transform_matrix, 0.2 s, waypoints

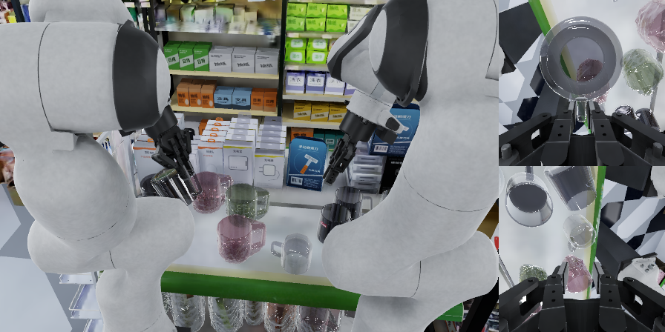R 359 -140 236, -33 39 -86, -94 -1 35, 30. L 307 196 260, -14 -42 -90, 97 -26 -3, 13. Camera -472 -45 838, 81 10 -58, 12 -99 0
right matrix: -0.129 -0.937 -0.326 0.359 -0.920 -0.010 0.393 -0.140 -0.371 0.350 -0.860 0.236; gripper: 0.030
left matrix: 0.220 0.966 -0.139 0.307 0.872 -0.259 -0.416 0.196 -0.438 -0.030 -0.899 0.260; gripper: 0.013

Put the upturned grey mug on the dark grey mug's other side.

right matrix: 0.126 -0.956 -0.264 0.366 -0.939 -0.201 0.279 -0.151 -0.320 0.213 -0.923 0.218
left matrix: 0.023 0.994 -0.103 0.297 0.962 -0.050 -0.268 0.232 -0.272 -0.093 -0.958 0.245; gripper: 0.000
